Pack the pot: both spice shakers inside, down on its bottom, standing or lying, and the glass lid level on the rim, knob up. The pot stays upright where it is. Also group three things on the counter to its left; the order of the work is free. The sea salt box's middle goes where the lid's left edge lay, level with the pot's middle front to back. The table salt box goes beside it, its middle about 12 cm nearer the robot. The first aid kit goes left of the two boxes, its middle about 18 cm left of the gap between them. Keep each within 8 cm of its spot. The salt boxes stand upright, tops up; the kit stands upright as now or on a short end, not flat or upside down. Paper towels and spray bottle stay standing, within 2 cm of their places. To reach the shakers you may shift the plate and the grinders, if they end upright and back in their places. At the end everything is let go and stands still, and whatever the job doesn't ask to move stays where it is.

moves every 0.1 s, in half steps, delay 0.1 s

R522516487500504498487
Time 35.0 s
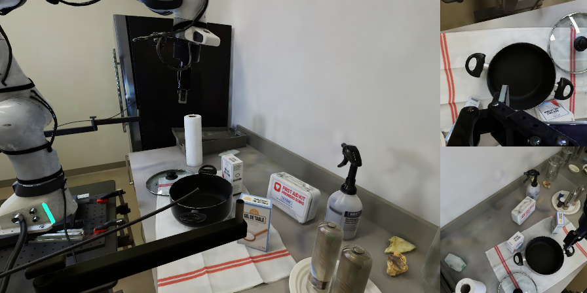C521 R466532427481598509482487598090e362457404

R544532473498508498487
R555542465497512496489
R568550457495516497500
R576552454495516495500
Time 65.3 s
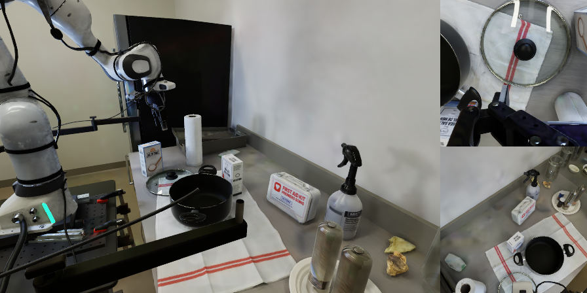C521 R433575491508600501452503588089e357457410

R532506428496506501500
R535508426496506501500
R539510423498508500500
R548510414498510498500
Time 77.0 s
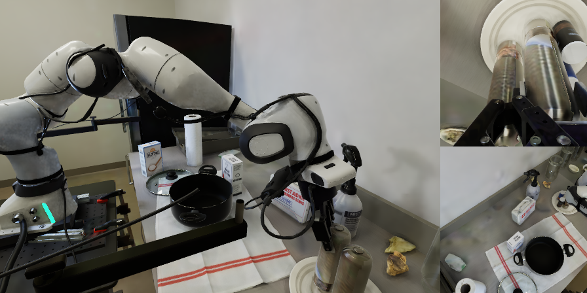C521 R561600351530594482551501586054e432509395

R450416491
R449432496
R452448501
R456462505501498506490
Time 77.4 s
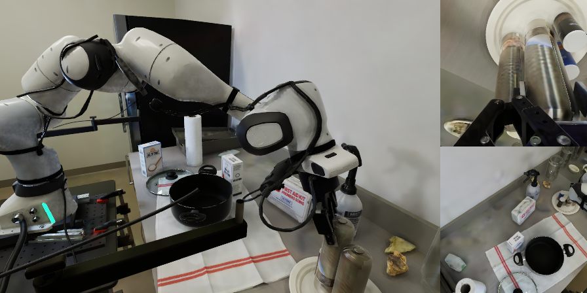C521 R560593349531593482552499585054e430506395

R462470506501498506490
R465472507501496506490
R467470507501496506490
R469470507
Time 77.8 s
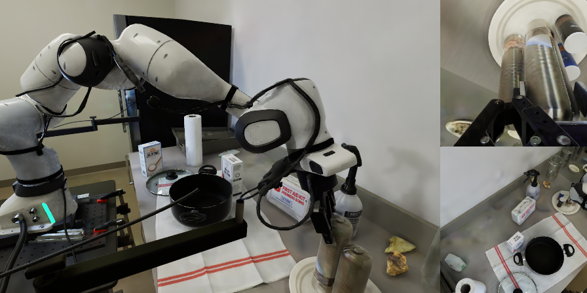C521 R559592349530594482551500586054e429503395

R471476506
R475486506
R480498503
R490504500
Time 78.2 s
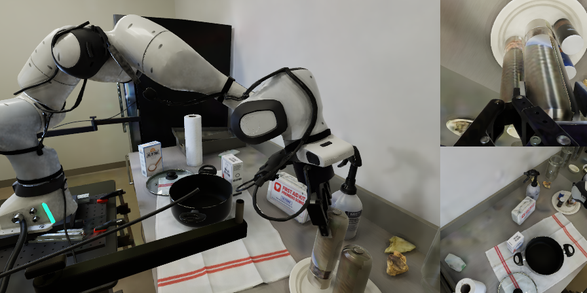C521 R556588350529594483551500586054e427500396

R497508496
R503506493
R505504495
R507500495
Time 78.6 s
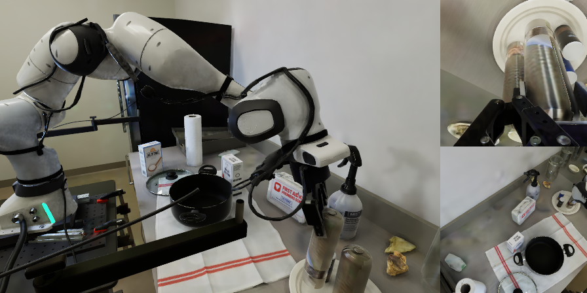C521 R554589350528595483551500586054e427498396

R510500497
R510500497
R510502499
R510502499
R510502497
R510502497
R508502497
R506502497
R504502497
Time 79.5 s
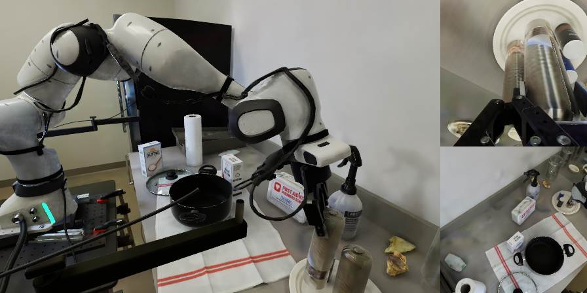C521 R555589350528594483551500586054e427499396

hold
hold
hold
hold
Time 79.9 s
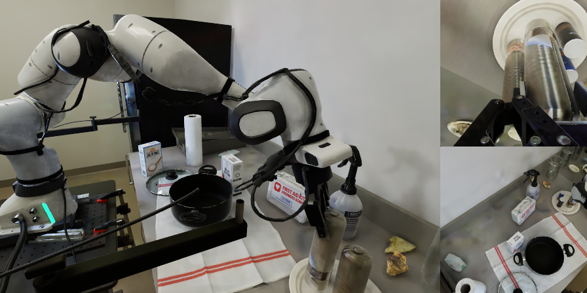C521 R556590350528594483551501586054e427499396

hold
R481466495500510500490
R464434491498518500490
R440422481498526500490
R416424476498532502490
R399438477501534504490
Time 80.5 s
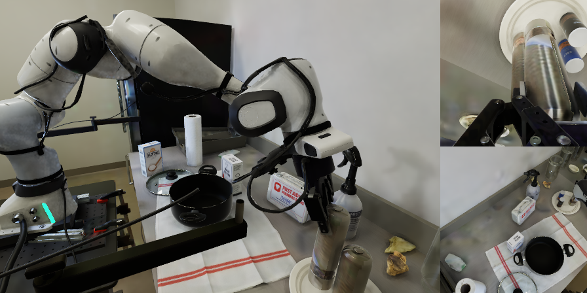C521 R554581345529593478559501581054e425496397

R390468466501536506490
R387492458501538506490
R397506461501536506490
R415530458501536506490
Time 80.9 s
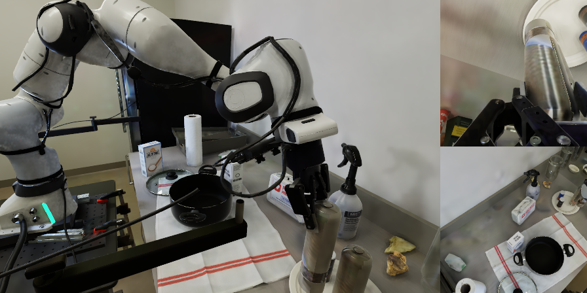C521 R543577337523593472573503569054e421490399

R433546456501536504490
R447554457500534502490
R468568464498530502490
R490574473498524500490
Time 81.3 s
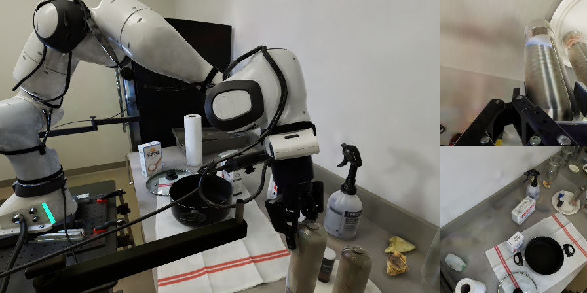C521 R535584329516594470583504555054e422490398

R504574483498518500490
R516562485498514498490
R519550489497508496490
R517540489497506496490
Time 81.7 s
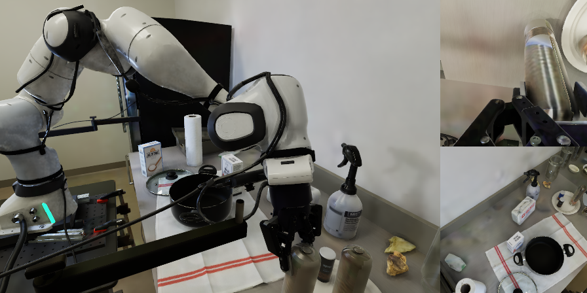C521 R534594328512594468587506549054e425495398

R513532492
R509526493
R507522495
R507522495
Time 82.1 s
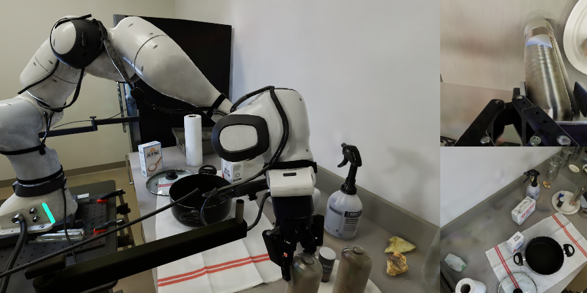C521 R535598327511594467587507548054e427498398

R507522495
R507524495
R506518497503502495490
R506512499503502493490
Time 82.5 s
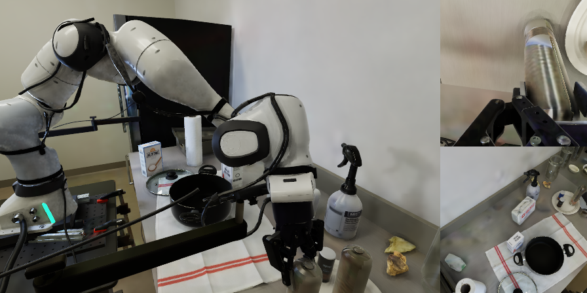C521 R535601327511594466587507548054e428499398

R506508499503502493490
R506504501503500495490
R504504501
R504504501
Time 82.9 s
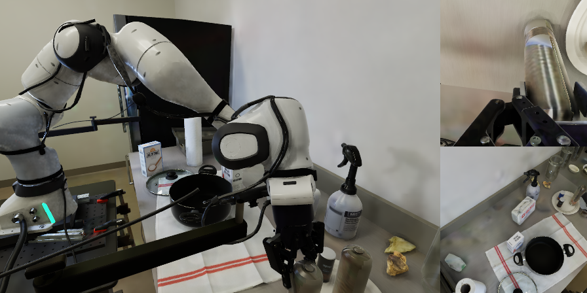C521 R536601326512593466588506548054e428500398

R504504501
R502504502
R501504504
R500504502
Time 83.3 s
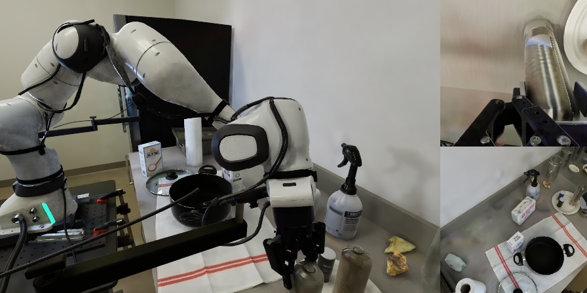C521 R536601326513594467588504547054e428500397

hold
hold
hold
hold
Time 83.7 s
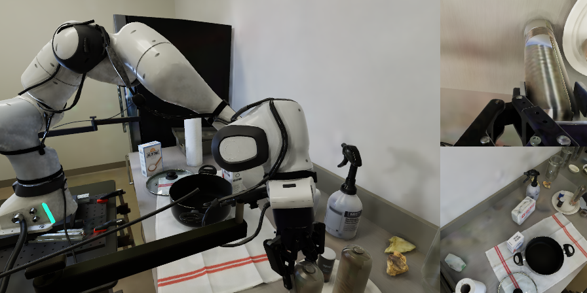C521 R536602327513594468588504548054e428500397

hold
R498498500500500500523
R500498500500500500523
R498498502500500500523
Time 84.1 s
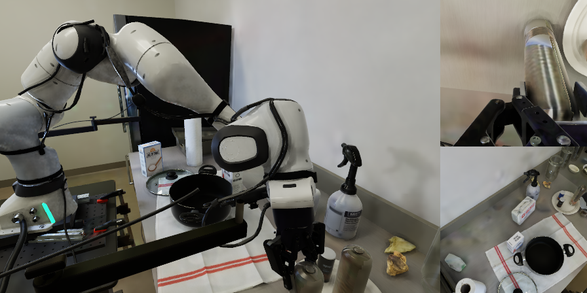C521 R537601326514594468588504548065e428500397

R496498503500500500517
R490468516500502500508
R484436529
R481416560500490500500
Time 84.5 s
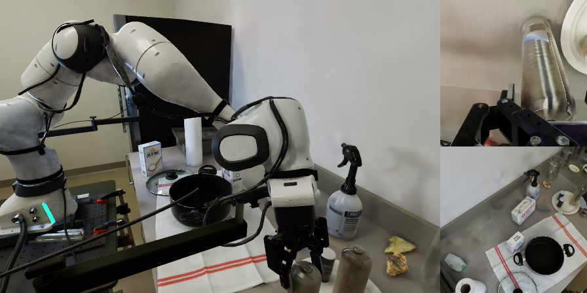C521 R538599327515593467587503548077e427498398

R471412587500478502500
R473438605501466504500
R478464610499458504500
R478488580498468502500
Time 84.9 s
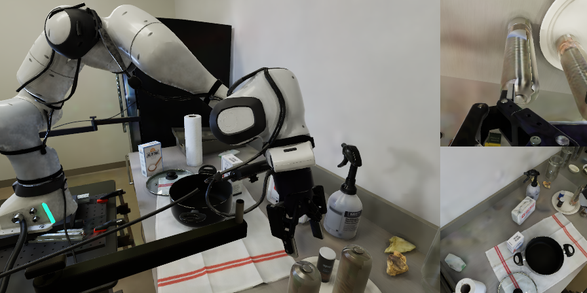C521 R540587339521593470580501560077e423491401

R490510570496466503500
R504522564496462501500
R520530566496454499485
R530536568498452498485
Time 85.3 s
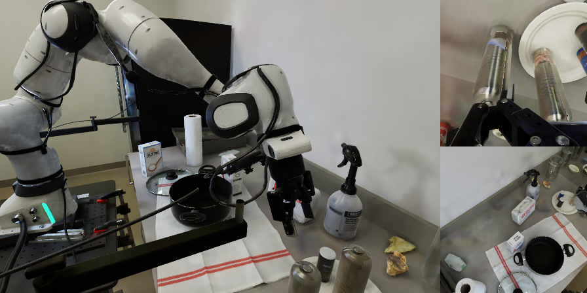C521 R544588351529592475564500576070e421488403

R537544559498450498487
R544550552498450498500
R551564541497452496500
R555568532497458496500
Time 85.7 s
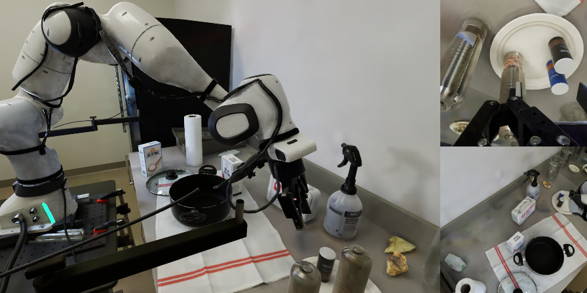C521 R548593360535592482545500589062e422490401

R552562521497466496500
R548560511500474498500
R541554506500480498500
R537548505500486498500
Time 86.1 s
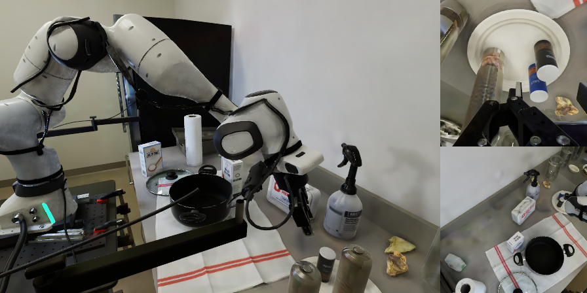C521 R554600362538591487531501595062e425496397

R533542503500490498500
R529538504500492498500
R525534504500492498500
R523532505500492500500
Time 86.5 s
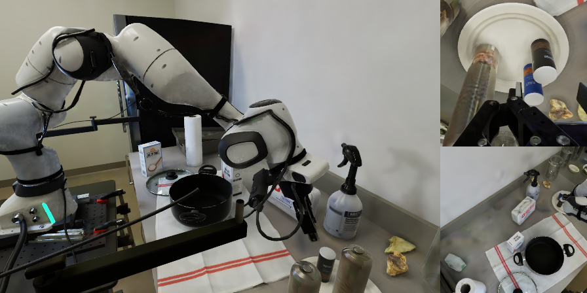C521 R557604363540591488526501597062e428500396

R521532503500494500500
R521532503502494500500
R517528504
R512524502
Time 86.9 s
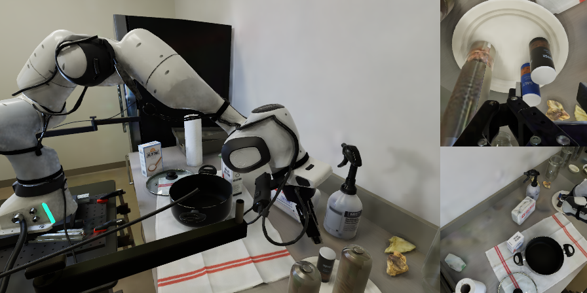C521 R559606363541591490523501597062e429503395

R508520501
R507516503
R505514503
R502510502
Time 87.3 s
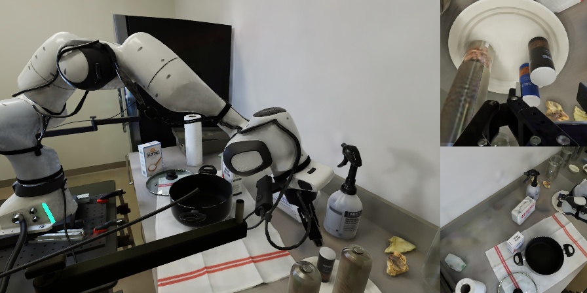C521 R560608363541591490523500597062e430504394

R500506502
hold
hold
hold
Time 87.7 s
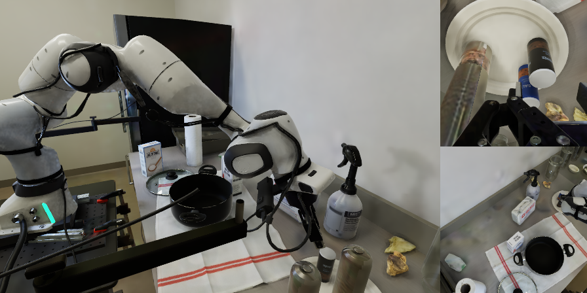C521 R560609363541591491523500597062e430506394

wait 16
R512518498
R528538496
R538556494
R549574491
R553584488
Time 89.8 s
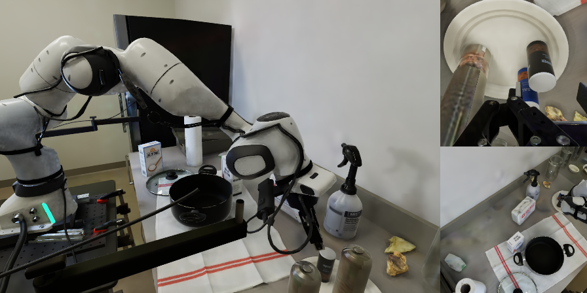C521 R561613364539592491522500597062e432510394

R557586487
R553578488
R549568489
R539548492
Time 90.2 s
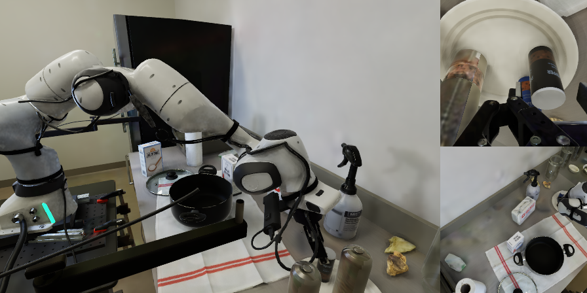C521 R565623362539592491522500598062e435520393

R529530494
R524518496
R520512497
R518510499499500496460
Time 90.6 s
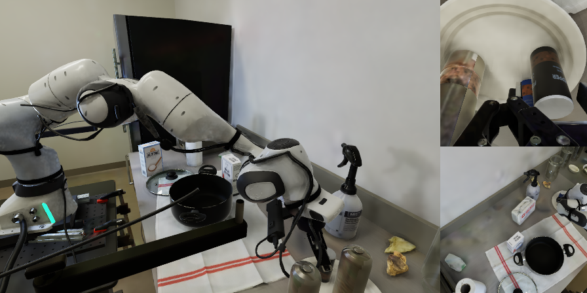C521 R567626362539591491522501598062e436526393

R516512500499500496460
R512514498499500496460
R510510499500500498460
R508506499500500498460
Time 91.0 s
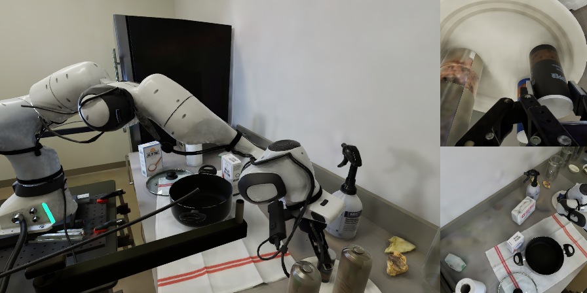C521 R569627362540591491522500598040e436528392

R504506499500502498461
R500496500500500500461
R496488501
R496474501
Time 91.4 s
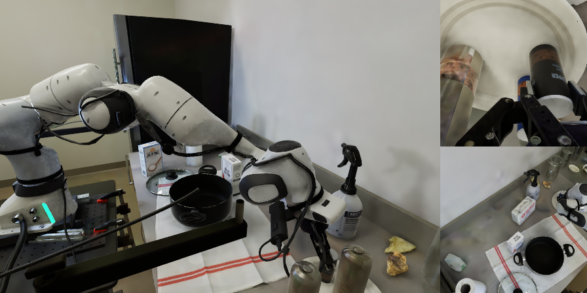C521 R569627362541591491522500598040e436528392

R496460501
R496444501
R494432501
R490430503
R486432504
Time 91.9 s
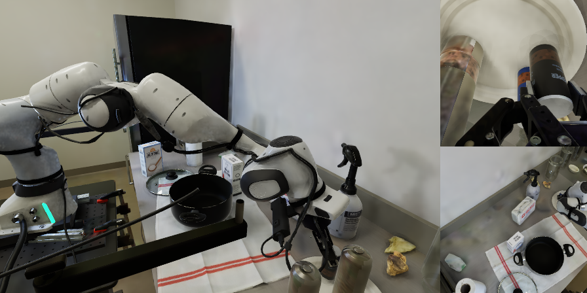C521 R571621361542590491522500598040e436527392

R482450503
R478466503
R476478504
R476486504
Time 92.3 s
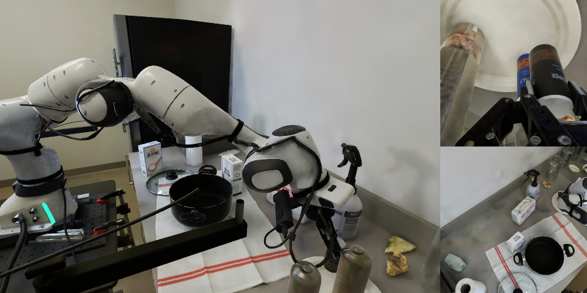C521 R572616361542590491522500598040e436524392

R476486504
R476484504
R476486504
R476494504
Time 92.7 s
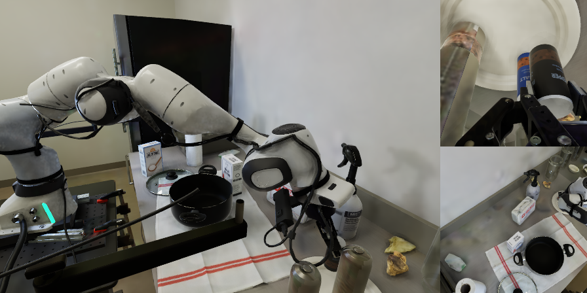C521 R572614361543590491522500598040e435522392

R477506506
R479518505
R484522504
R494516501
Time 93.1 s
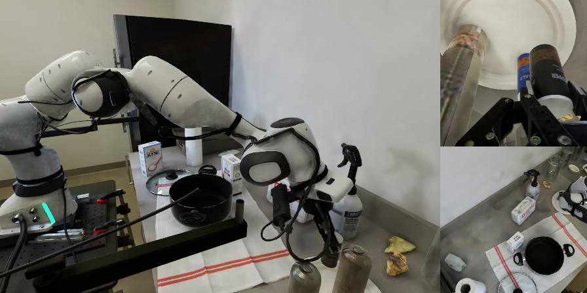C521 R569614362540591491522500598040e434519393

R502508498
R507500495
R509496495
R509496495
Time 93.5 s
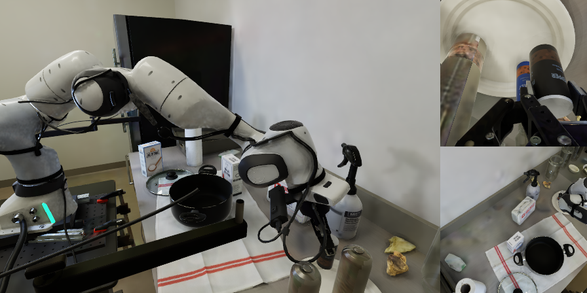C521 R568615362540591491522500598040e434519393

R509496495
R509496495
R508498497
R508500497
R506502499
R504504499
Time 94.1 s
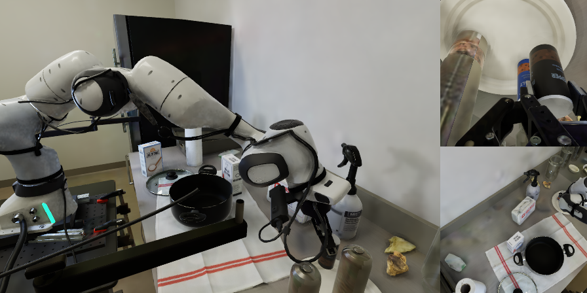C521 R568614362540591491522500598040e434518393

R504504499
R504506499
R504506499
R478480517500504498490
R453454537500508498490
R427442553500512500490
R405434565503516504490
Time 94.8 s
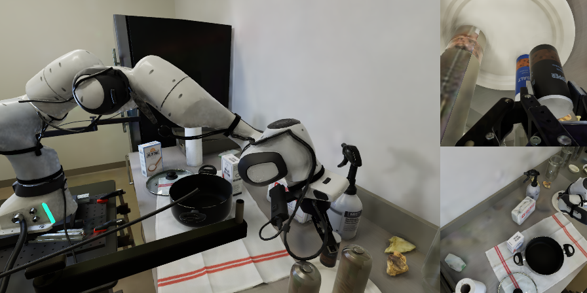C521 R569612364543590489523501597039e433514396

R389432567505518505490
R396446550505516507490
R390454547505518505490
R388458547503518506490
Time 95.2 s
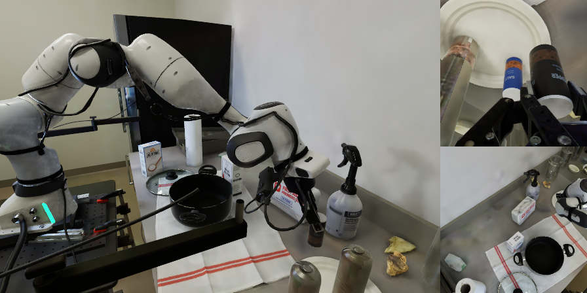C521 R561604373542590487528501596039e429501402

R383458554503520506490
R398466550505516505490
R395464554505518503490
R393464555505518503490
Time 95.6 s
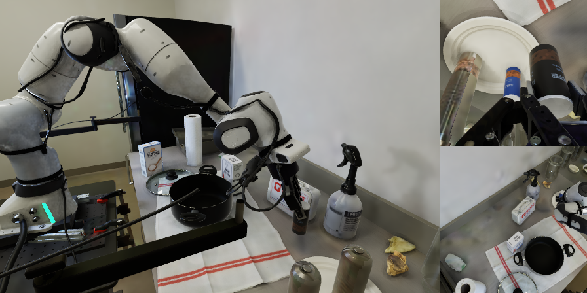C521 R552599379540590483535502594039e423492409

R385464558504520501490
R401470551507516503490
R397472556507518503490
R395472556506520501490
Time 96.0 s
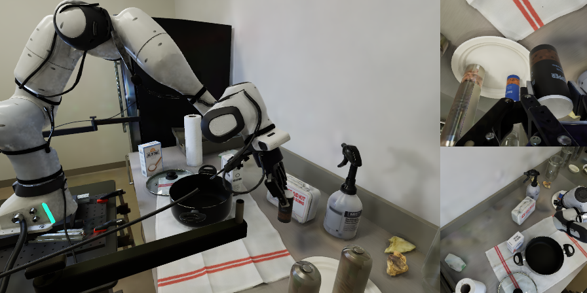C521 R542595386539590480541502591039e416484415

R388472559504522501490
R401478553506516501490
R399480558507516503490
R397480558508518501490
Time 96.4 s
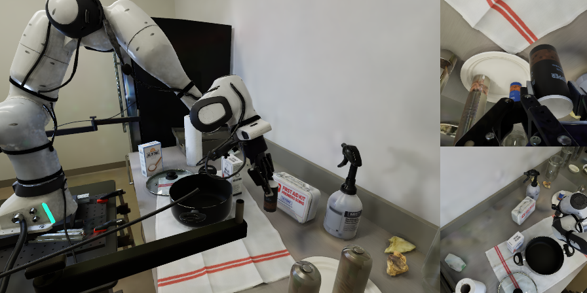C521 R533591394537590477548503588039e409478421

R390480561506520501490
R403486553509518503490
R399492558509518503490
R395496558509518505490
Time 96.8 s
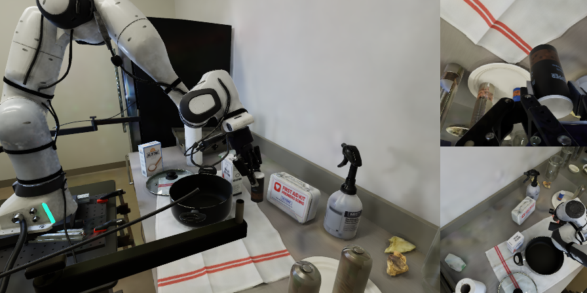C521 R525588401537589474554502584039e402473424

R388498561507520505490
R401500553507518507490
R399506556507518507490
R397512556507518507490
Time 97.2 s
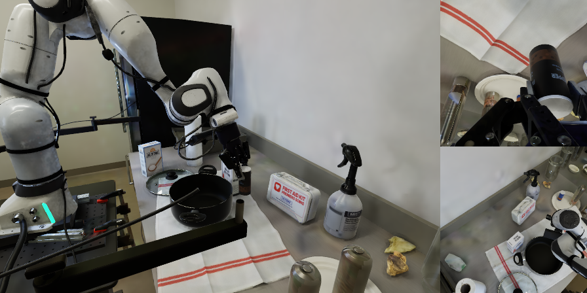C521 R516588409536589472560501580039e395469426

R390518559507520507490
R402516549507518507490
R404528549507518507490
R406538548507518505490
